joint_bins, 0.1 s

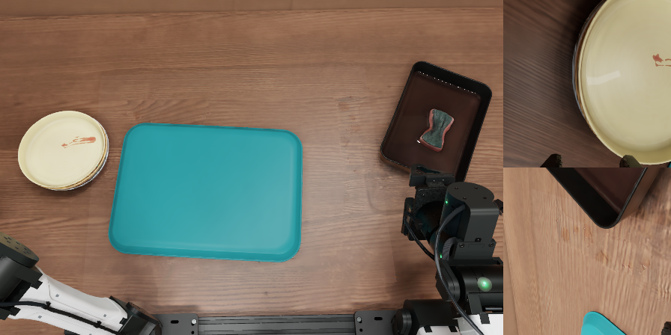R joints 0 36 31 -37 -3 89, 244 -246 170, 76 2 -65, -65 -2 -76, 69. L joints 54 115 105 -73 24 22, 297 542 159, 41 -16 -90, 43 -83 35, 27. Camera 27 41 900, 33 0 -94, -2 -100 -1

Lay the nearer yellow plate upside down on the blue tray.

128 128 128 128 128 128 190 128 128 128 128 127 128 70
